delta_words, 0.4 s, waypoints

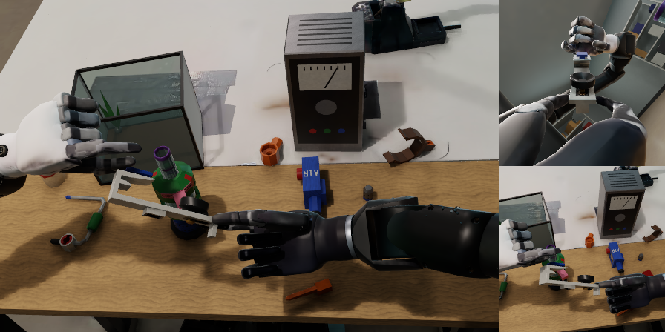R -120 510 344, -85 -53 1, -48 78 40, 31, tips -19 74 181, -21 130 190, -26 87 129, -44 91 126, -64 96 121. L -204 433 394, 90 43 3, 41 -82 -40, 47, tips 10 90 158, 9 164 163, 19 114 109, 37 109 105, 54 114 103. Camera 710, -11 76 64, 99 14 0

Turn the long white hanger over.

R right 0 close 31 L left 13 down 5 near 26 cw 1 tipleft 3 open 6t500500500i500499500r500500500
